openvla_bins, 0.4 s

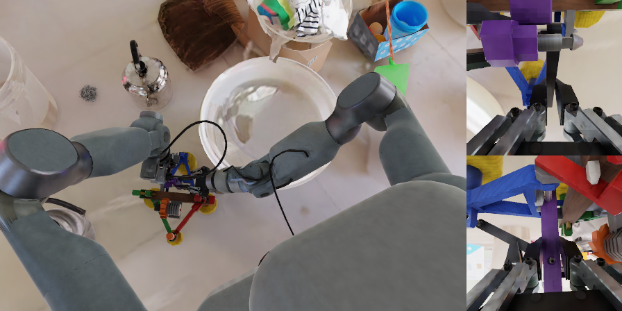R -178 87 1064, -86 8 50, -8 95 -29, 20. L -206 37 1082, 0 27 96, -100 -9 3, 10. Camera 1198, 0 -31 -95

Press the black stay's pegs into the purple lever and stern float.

128 128 128 128 128 128 0 131 129 129 128 128 128 0
